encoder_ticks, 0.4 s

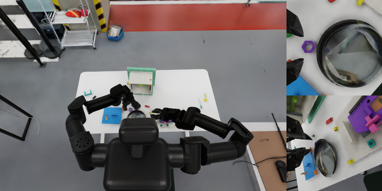R joints -33 -71 52 -139 116 -43 3, 351 -79 142, 36 62 -70, -87 49 -1, 19. L joints -66 34 -87 -93 -23 11 -79, 447 99 34, 0 1 -100, -66 76 1, 48. Camera -122 -30 1256, 49 1 -87, 1 -100 -1
1667,1241,2641,465,3368,1563,2079,19,1292,2435,1054,995,1786,2178,1152,48

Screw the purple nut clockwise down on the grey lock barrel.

1667,1241,2641,465,3368,1563,2079,19,1305,2425,1046,1008,1777,2182,1167,47
